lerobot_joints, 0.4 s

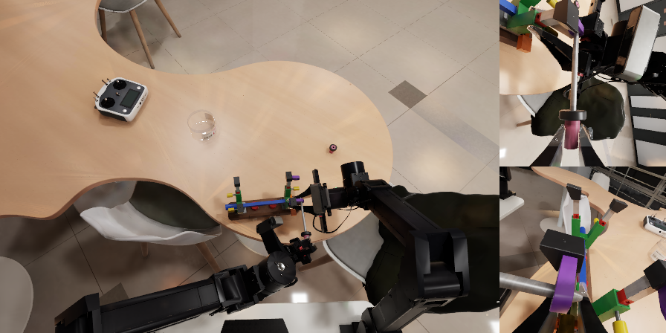R joints 3 103 62 -32 -74 -89, 332 -121 125, -1 97 -25, 97 7 22, 16. L joints -73 92 60 4 -20 -79, 210 -132 173, 56 -67 -48, 4 -56 83, 13. Camera 48 6 877, 48 -1 -88, -3 -100 -1
{"right_j1.pos": 3.1, "right_j2.pos": 103.4, "right_j3.pos": 61.9, "right_j4.pos": -32.1, "right_j5.pos": -74.5, "right_j6.pos": -89.1, "right_grip.pos": 18, "left_j1.pos": -73.4, "left_j2.pos": 91.5, "left_j3.pos": 59.7, "left_j4.pos": 3.7, "left_j5.pos": -20.1, "left_j6.pos": -79.2, "left_grip.pos": 15}

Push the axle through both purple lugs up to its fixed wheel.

{"right_j1.pos": 3.1, "right_j2.pos": 103.4, "right_j3.pos": 61.9, "right_j4.pos": -32.1, "right_j5.pos": -74.5, "right_j6.pos": -89.1, "right_grip.pos": 5, "left_j1.pos": -74.1, "left_j2.pos": 91.0, "left_j3.pos": 59.6, "left_j4.pos": 2.5, "left_j5.pos": -17.5, "left_j6.pos": -79.5, "left_grip.pos": 0}
